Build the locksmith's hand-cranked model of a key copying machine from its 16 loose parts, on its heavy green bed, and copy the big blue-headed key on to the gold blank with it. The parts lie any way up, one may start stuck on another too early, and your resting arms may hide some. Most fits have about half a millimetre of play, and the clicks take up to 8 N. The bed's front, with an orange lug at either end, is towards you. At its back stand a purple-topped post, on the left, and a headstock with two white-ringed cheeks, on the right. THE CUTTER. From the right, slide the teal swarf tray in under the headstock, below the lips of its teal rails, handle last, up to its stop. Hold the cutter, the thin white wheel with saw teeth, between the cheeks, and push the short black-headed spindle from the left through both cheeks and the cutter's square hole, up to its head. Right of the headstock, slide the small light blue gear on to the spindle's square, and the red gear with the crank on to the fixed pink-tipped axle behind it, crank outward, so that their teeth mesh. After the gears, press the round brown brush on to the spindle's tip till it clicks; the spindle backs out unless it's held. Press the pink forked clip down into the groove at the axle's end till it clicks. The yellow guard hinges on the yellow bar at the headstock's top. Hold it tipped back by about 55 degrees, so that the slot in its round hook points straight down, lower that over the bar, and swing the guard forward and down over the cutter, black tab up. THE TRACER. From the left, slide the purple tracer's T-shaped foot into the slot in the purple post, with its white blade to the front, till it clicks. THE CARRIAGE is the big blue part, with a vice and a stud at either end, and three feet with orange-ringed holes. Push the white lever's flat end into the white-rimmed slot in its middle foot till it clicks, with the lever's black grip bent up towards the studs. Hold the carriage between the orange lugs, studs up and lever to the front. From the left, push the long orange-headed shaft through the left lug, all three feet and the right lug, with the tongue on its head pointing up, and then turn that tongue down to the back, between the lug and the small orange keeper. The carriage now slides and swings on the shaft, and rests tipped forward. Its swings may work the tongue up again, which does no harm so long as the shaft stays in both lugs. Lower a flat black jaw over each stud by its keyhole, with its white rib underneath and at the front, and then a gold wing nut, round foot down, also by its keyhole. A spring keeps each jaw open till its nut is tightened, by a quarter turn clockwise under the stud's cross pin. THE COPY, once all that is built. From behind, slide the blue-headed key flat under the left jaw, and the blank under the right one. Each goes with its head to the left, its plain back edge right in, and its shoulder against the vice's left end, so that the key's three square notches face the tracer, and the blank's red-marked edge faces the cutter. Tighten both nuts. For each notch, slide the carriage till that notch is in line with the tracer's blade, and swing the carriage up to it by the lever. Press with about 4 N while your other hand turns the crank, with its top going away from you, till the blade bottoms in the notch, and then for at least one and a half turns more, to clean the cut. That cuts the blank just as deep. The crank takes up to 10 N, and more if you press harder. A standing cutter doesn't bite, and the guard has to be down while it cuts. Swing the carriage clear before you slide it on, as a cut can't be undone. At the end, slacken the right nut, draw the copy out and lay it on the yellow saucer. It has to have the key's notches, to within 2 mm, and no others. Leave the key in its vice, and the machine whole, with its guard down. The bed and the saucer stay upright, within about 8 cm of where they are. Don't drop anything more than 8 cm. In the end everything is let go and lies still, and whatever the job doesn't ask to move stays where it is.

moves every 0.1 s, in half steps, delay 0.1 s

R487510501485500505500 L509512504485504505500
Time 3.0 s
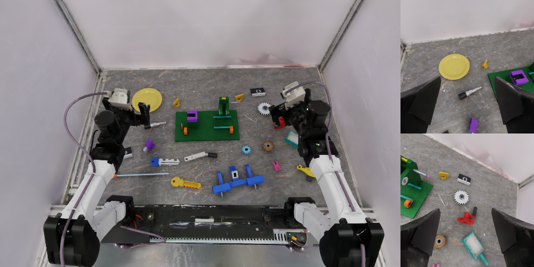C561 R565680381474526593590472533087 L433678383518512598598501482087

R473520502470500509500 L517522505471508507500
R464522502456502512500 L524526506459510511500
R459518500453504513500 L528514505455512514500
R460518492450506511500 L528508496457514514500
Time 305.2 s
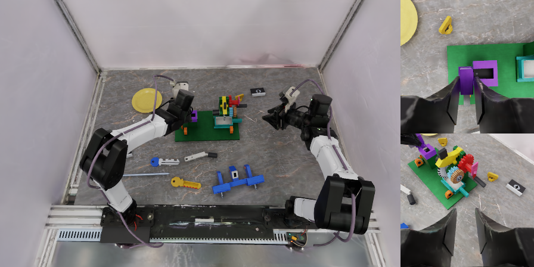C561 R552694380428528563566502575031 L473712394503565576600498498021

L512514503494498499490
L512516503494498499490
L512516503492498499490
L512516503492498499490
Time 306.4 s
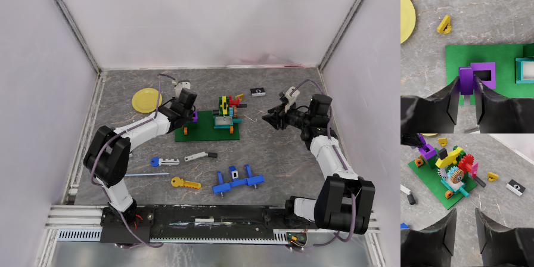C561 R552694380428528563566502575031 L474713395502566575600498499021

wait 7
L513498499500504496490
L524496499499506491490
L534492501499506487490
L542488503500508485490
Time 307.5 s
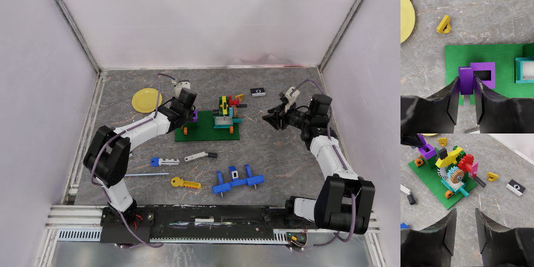C561 R552694380428528563566502575031 L474713395502567574600498499021

L553488503500508485490
L562490502500506485490
L566492502500504489490
L558492501
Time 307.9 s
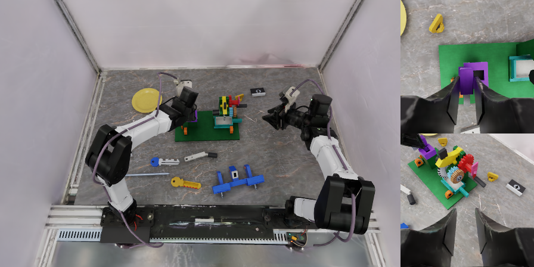C561 R552694380428528563566502575031 L478713395505569573600495497021

L554494501504500495490
L549492501506502492490
L543492501506502492490
L539494501506502492490
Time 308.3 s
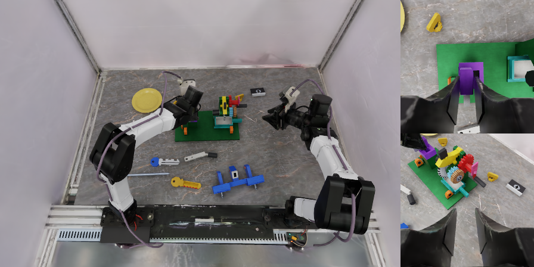C561 R552694380428528563566502575031 L479714395503570572600498499021

L532496503505502493490
L525498502504500495490
L521500502
L514502502504498500490
L514502502
L514502502
L514502502
L514502502
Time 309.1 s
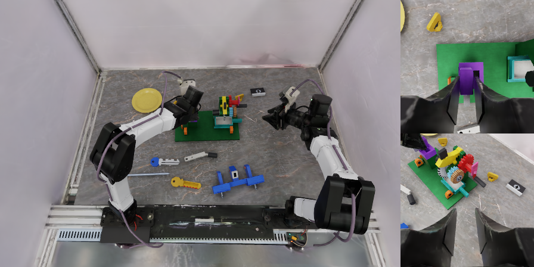C561 R552694380428528563566502575031 L479714395502570572600498499021

L514502502
L514502502
L514502502
L514502502
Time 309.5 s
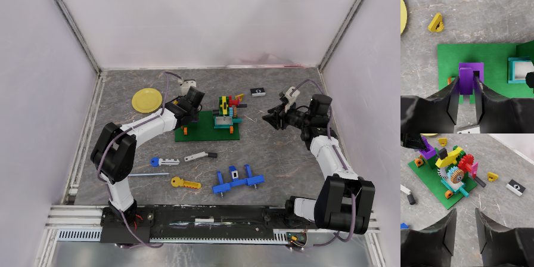C561 R552694380428528563566502575032 L480714395500569573600499501021

L514502502
L514502502500504496490
L514502502500504496490
L514502502500504496490
L514500502500504496490
L514502502501504494490
L514502502500504496490
L526496500502506490490
L535492500504510486490
L541488500503512482490
L550484500505512478490
L550486500504512480490
L553490499504510484490
L555490499504510484490
L555490499503510484490
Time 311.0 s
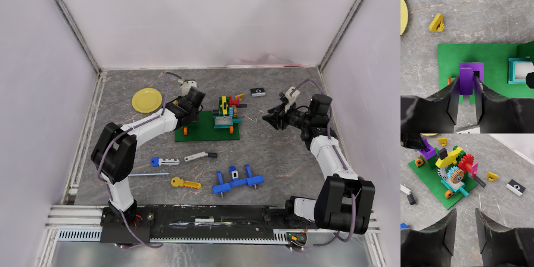C561 R552694380428528563566502575032 L480714395499568573600500501021

L546492500503510484490
L541492500502508486490
L535494500502508486490
L534496501501508487490
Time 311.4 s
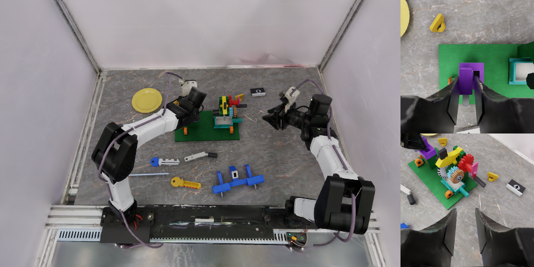C561 R552694380428528563566502575032 L480714395498568573600501502021

L528498501500506489490
L522500499499506491490
L520500500499504491490
L520500500499506491490
L520500500499506491490
L520500500499506491490
L520500500499506491490
L520500500499506491490
L520500500499506493490
L520500500499506493490
L520500500499504493490
L518500499499504493490
L518500499499504493490
L518500499499504493490
L504500500
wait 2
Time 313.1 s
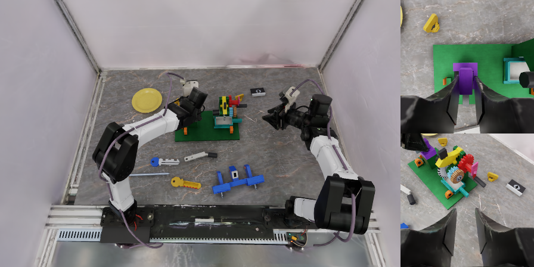C561 R552694380428528563566502575032 L482714395501568573600498501021

L500500500498502499517
L500500500498502499517
L500500500498502499516
L487500501
L485500500502496505500
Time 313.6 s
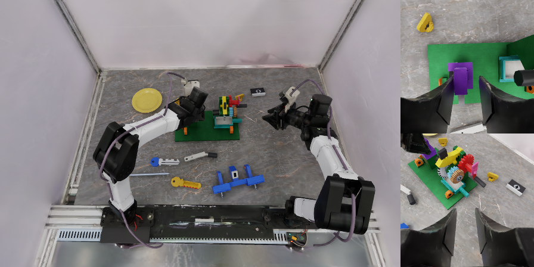C561 R552694380428528563566502575032 L484714395504569573600495498038

L485500500502496505500
L485500500502496505500
L485500500
L485500500
L485500500
L485500500
L487500499
L487500499
L487500499
L487498499
L489496500
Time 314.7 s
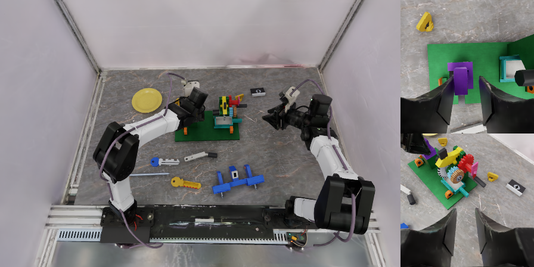C561 R552694380428528563566502575032 L484714395504569573600495498038

L489496500
L489496500
L492496499
L494496499
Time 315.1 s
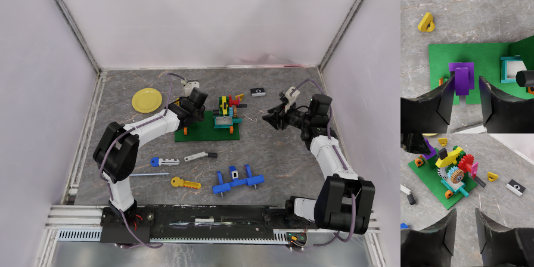C561 R552694380428528563566502575032 L484714395503568573600496499038

L494496499
L496496498
L496496498
L498496499
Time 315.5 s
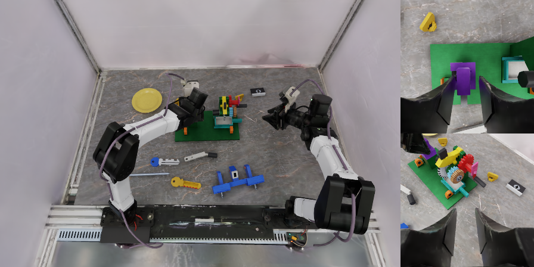C561 R552694380428528563566502575032 L483714395502568573600497500038

hold
hold
hold
hold
R480510496499494497511 L502480490498502499500
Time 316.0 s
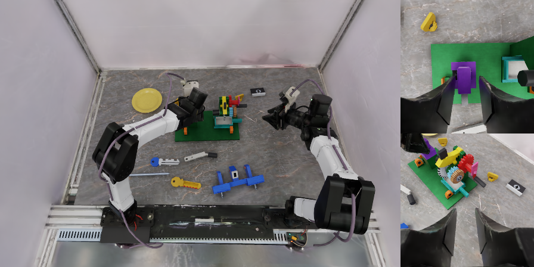C561 R552694380428528563566502575032 L483714395502568573600497500038

R459518489498488495511 L502462479
R435532483495482491508 L487446479494510498500
R424546479493478491500 L476432485494518493500
R443546485491484490500 L478442495493520491500
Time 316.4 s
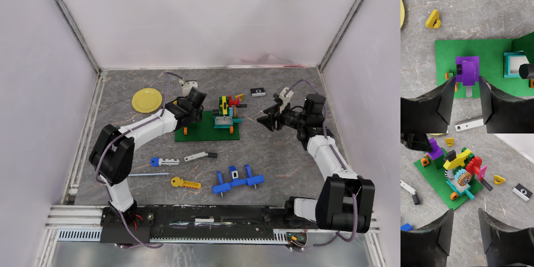C561 R546695378424529558561501579042 L481710392502570572600498498038

R448552480492484488500 L471462503493528486500
R446554475493484486500 L465484507493534486500
R435558468491480485500 L464496504491540485500
R430564460489478485500 L461500499495544485500
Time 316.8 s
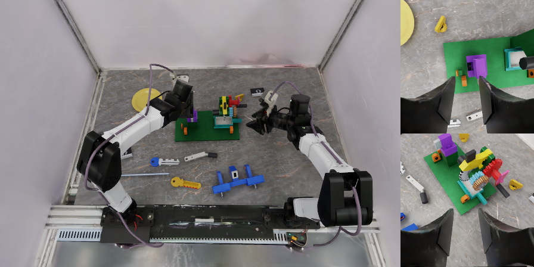C561 R536700376419534549552501585042 L473704392511571569599494490038

R436568457490478483500 L468494499502546481500
R439566455490478483500 L472490499506548481500
R439566448493478482500 L477484499511548479500
R443566445493478482500 L478478500516548478500
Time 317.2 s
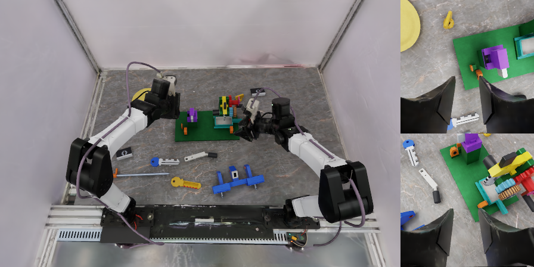C561 R523706370416540536540502592042 L463704391524572565597489477038

R445564444493478482500 L482478497518548479500
R448564443494476482500 L479474493524550480500
R450564440495476481500 L476468490528550479500
R466554451496482483500 L487472490525544482500
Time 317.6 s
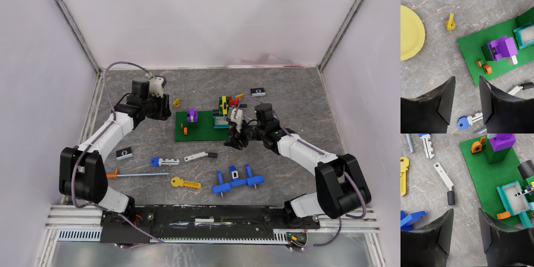C561 R513713362415547523527502596042 L454703390538567564591484462038

R474552463497486486500 L486466487531546483500
R482552475498492488500 L485464485536548483500
R485558483498496490500 L476466475540548482500
R486554487501496494500 L472462475541546485500
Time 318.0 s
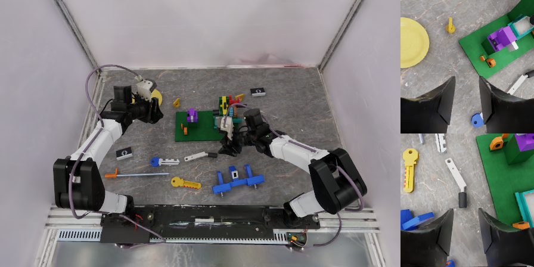C561 R508719356416552515520503598042 L447700387551557564584485448038

R490538498 L493462482538540488500
R496520505 L503464482535540489500
R498508504 L508472482533536490500
R497506501 L502476481529532488500
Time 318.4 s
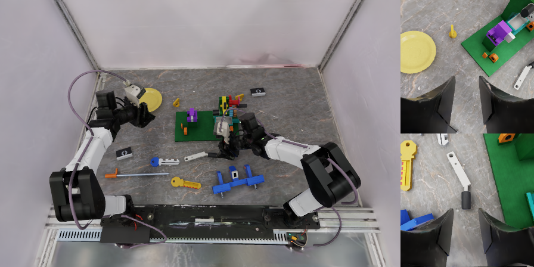C561 R506724355417553514518504598042 L442696384560546566577491436038

R501508498 L501478483526528489500
R502508496 L504476484524526490500
R502508496 L506478485521524492500
R501506498 L506482485520522493500
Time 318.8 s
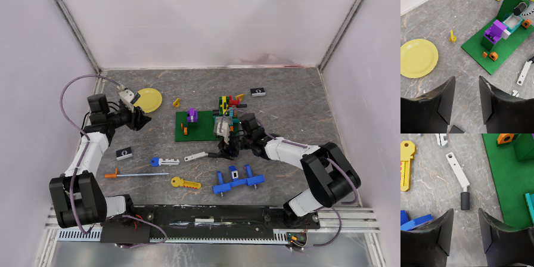C561 R506725355416553514519503598042 L439695381565539565572496431038

L504484484518522493500
L505488487517520492500
L508488491512518492500
L514492493508516492500
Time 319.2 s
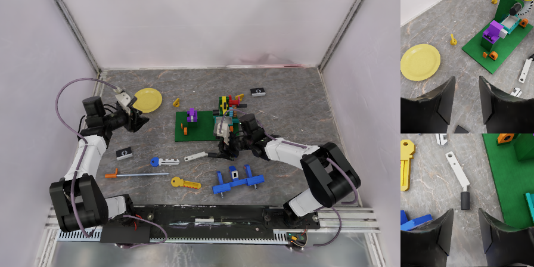C561 R506725355417553515519502598042 L437693380567534565569501428038

L515492495506514492500
L515492495506514492500
L513494495505512493500
L510496496503512493500
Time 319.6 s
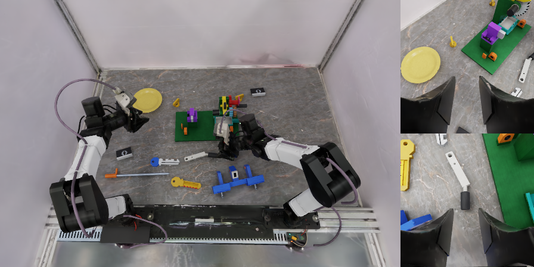C561 R506725355417553515519502598042 L438692379569532564568502426038

L508500497501508494500
L505502498500506496500
L504506500
L502508501
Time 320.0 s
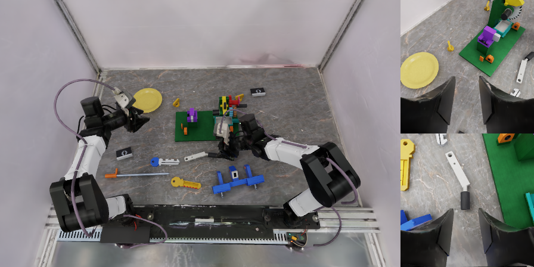C561 R506725355417553515519502598042 L439691379573529562564502423038

L500506500
L500504500
hold
hold
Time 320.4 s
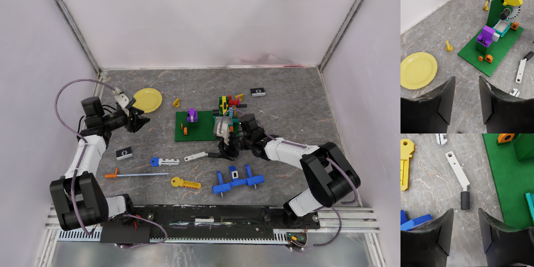C561 R506725355417553515519502598042 L439692379573529561564501423038

R491516501
R484528502
R479536504
R484524506
R486512512
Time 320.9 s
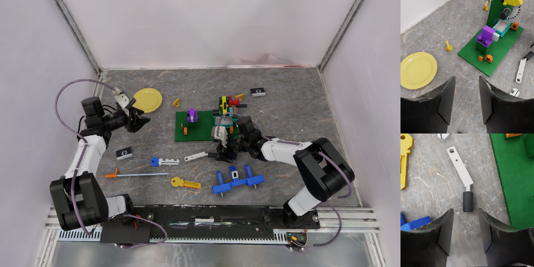C561 R505731354417555512517503599042 L439692379573529561564501423038

R486504513505504504500
R485508511
R488508508
R490508509
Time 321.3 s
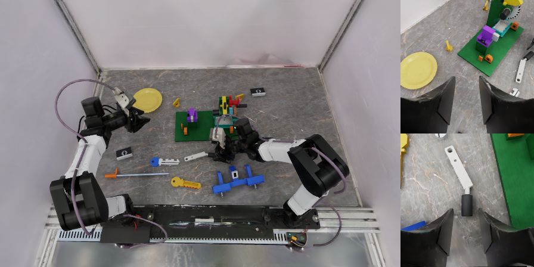C561 R503733355417554513516501599042 L439692379573529561564501423038

R490506509
R488508508
R489508506
R493502506
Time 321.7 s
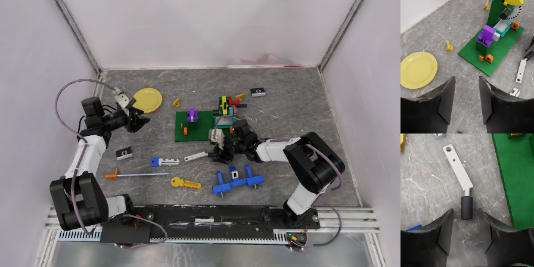C561 R502735355417554513516501599042 L439692379573529562564501423038

R495498507
R495494507
R496494505
R498494504
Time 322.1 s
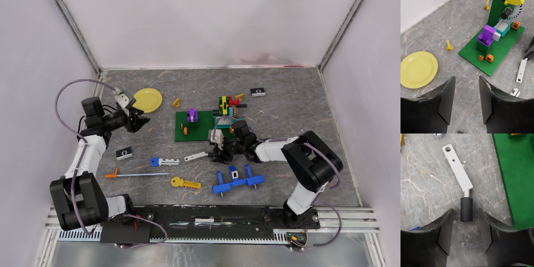C561 R502736355417554514516500599042 L439692379573529562564501424038

R498496504
R498496504
R498496504
hold
